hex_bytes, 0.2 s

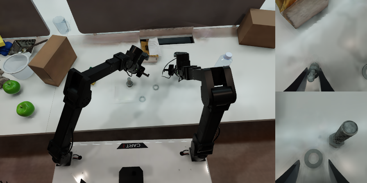R 218 804 608, 5 76 65, 100 0 -8, 48. L -7 785 585, 28 87 40, 81 1 -59, 19. Camera 832, -2 87 50, 100 2 0

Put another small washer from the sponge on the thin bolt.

80080080080080080071E7ED802825800800800FFF
